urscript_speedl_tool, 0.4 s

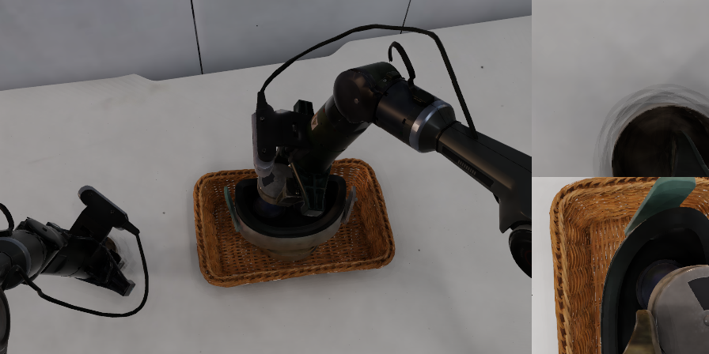R 25 754 392, -40 92 -2, -5 0 100, 56. L -248 906 328, 20 94 27, 81 0 -59, 25. Camera 926, 0 89 47, 100 0 0

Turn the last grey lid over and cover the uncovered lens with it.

speedl(in_tool([0.010, -0.024, 0.003, 0.04, -0.01, -0.04]), a=5) # right
rq_move(215) # right
speedl(in_tool([0.000, 0.000, 0.000, 0.00, 0.00, 0.00]), a=5) # left
rq_move(192) # left
